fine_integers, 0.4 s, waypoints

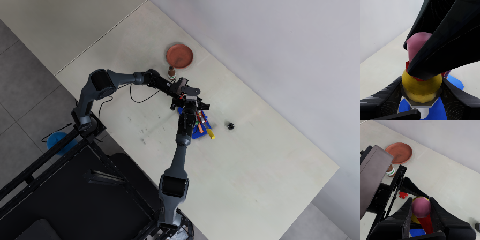R 436 19 194, 57 42 -71, 59 -81 0, 27. L 436 20 133, 35 -86 -38, -93 -37 -1, 56. Camera 105 -255 1337, 18 20 -96, 73 -68 0
43604,1901,19368,-25662,-8396,-10584,2710,43574,1996,13256,18150,-12317,12264,5592

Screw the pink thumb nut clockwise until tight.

43606,1871,19540,-25658,-8433,-10623,4209,43554,1976,13267,18147,-12317,12263,1472
